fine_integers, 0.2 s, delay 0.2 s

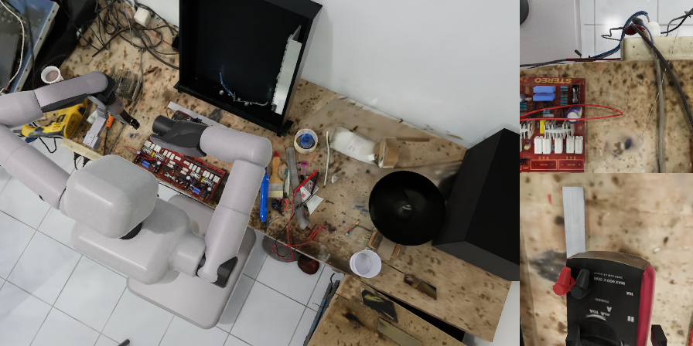R 385 93 101, 35 0 -94, -94 2 -35, 58. L 301 308 142, 0 0 -100, 1 100 0, 44. Camera 18 -335 1482, 23 11 -97, 42 -91 0
38539,9345,10052,-20032,20523,-3597,5813,30086,30832,14227,-119,-31402,33,4441

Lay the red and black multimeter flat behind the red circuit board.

38363,10684,5833,-20215,20268,-3574,4076,30082,30824,14219,-128,-31410,49,4546
